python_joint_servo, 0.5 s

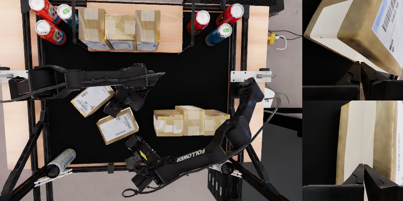R joints 35 141 112 -39 49 -14, -200 54 65, 48 63 -61, 55 33 77, 0. L joints 5 136 103 -87 43 49, -85 100 69, -71 31 -64, -51 40 76, 0. Camera 6 6 751, -8 -7 -99, 0 -100 7
right.servo_j([0.611, 2.467, 1.948, -0.677, 0.851, -0.243])
right.gripper.move(0.000)
left.servo_j([0.089, 2.377, 1.796, -1.516, 0.743, 0.862])
left.gripper.move(0.000)

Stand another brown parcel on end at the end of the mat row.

right.servo_j([0.624, 2.454, 2.020, -0.772, 0.952, -0.529])
left.servo_j([0.079, 2.104, 1.555, -1.299, 0.786, 0.837])
